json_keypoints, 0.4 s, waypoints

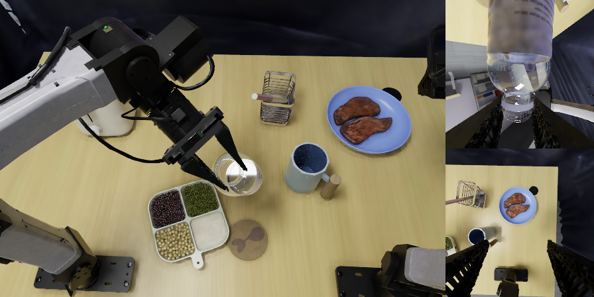R 275 -354 302, 42 2 -91, 1 -100 -2, 94. L 109 8 294, -51 -69 -52, 61 -71 35, 39. Camera -88 2 713, 50 4 -87, 5 -100 -2
{"right": {"points": [224.5, -355.8, 410.7, 274.6, -296.6, 302.8, 275.8, -410.6, 301.1]}, "left": {"points": [169.7, 90.9, 356.7, 126.8, -12.5, 304.4, 91.2, 29.2, 283.9]}}

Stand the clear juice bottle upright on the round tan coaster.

{"right": {"points": [224.4, -355.8, 410.8, 274.6, -296.5, 303.0, 275.8, -410.5, 301.2]}, "left": {"points": [171.9, 37.7, 322.7, 99.0, -40.4, 267.3, 85.5, -25.7, 267.8]}}
